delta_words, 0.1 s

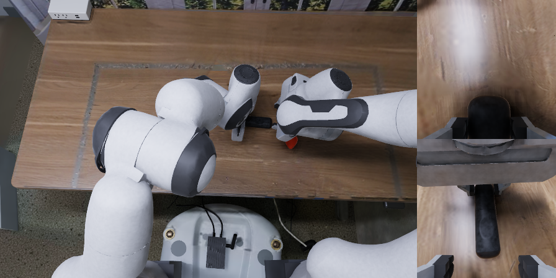R 219 984 446, -39 92 7, 18 1 98, 60. L 98 1045 463, 0 100 -1, 11 1 99, 38. Camera 1065, 0 94 35, 100 0 0

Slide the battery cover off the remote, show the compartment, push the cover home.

R left 9 away 1 tipnear 1 cw 1 open 1 L left 11 away 2 tipaway 1 cw 1 close 5
